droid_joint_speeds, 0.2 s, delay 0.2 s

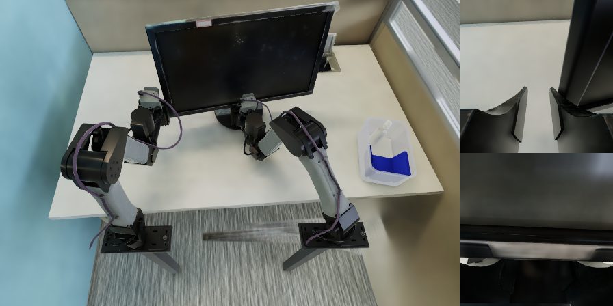R joints 35 142 67 74 22 -2, 514 -32 34, 98 21 -2, 22 -98 4, 52. L joints -8 99 30 64 -5 0, 442 264 131, 100 -4 -9, -4 -100 0, 33. Camera -193 39 870, 51 -3 -86, -2 -100 2

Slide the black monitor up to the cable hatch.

[-0.09, -0.05, -0.10, 0.04, -0.11, 0.02, 0.86, -0.14, 0.03, 0.04, -0.02, -0.16, -0.01, 0.60]
